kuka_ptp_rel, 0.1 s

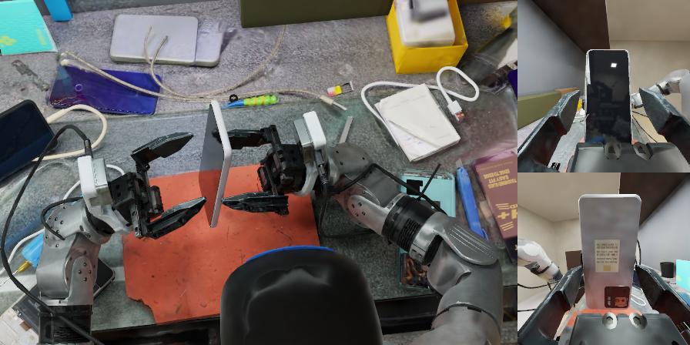R joints -52 -30 55 20 80 -22 62, 276 51 166, -10 90 42, 99 15 -8, 74. L joints -21 37 2 -3 -64 12 -69, 272 86 184, 16 -87 46, -99 -14 8, 81. Camera -68 46 882, 42 -5 -90, -11 -99 0

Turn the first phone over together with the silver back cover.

R: GRIP(33.4)
L: PTP_REL {A1 -0.22, A2 -0.59, A3 -0.63, A4 -0.30, A5 0.53, A6 -0.22, A7 0.70}
L: GRIP(82.2)
